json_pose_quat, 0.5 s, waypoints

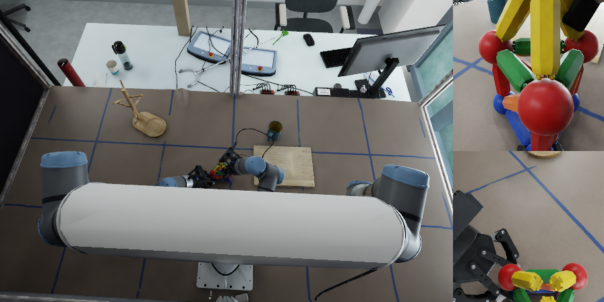R 409 25 140, 27 42 -86, 84 -54 0, 16. L 399 91 21, 39 -67 -64, -86 -50 0, 34. Camera -144 5 1489, 44 1 -90, 4 -100 1
{"right": {"position": [0.409, 0.025, 0.140], "rotation": [0.124, -0.847, -0.463, -0.229], "gripper": 0.016}, "left": {"position": [0.399, 0.091, 0.021], "rotation": [0.212, 0.784, -0.451, 0.369], "gripper": 0.034}}

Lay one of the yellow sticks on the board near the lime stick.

{"right": {"position": [0.412, -0.001, 0.169], "rotation": [0.082, -0.838, -0.511, -0.174], "gripper": 0.000}, "left": {"position": [0.398, 0.092, 0.019], "rotation": [0.212, 0.785, -0.452, 0.367], "gripper": 0.000}}
